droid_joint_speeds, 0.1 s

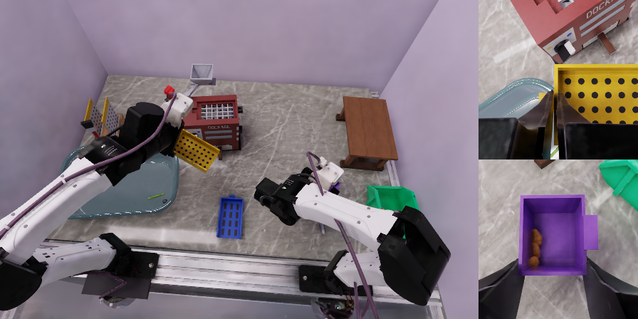R joints 51 81 48 -71 63 100, 217 -248 121, 64 -64 -43, -67 -74 9, 56. L joints -31 66 61 -31 -12 5, 308 165 231, 79 -22 -57, -39 -90 -19, 3. Camera -104 -37 849, 49 3 -87, 7 -100 1

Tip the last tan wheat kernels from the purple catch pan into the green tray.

[-0.36, -0.02, 0.04, -0.24, 0.11, 0.17, 0.82, -0.34, 0.37, 0.28, -0.04, -0.22, -0.56, 1.00]
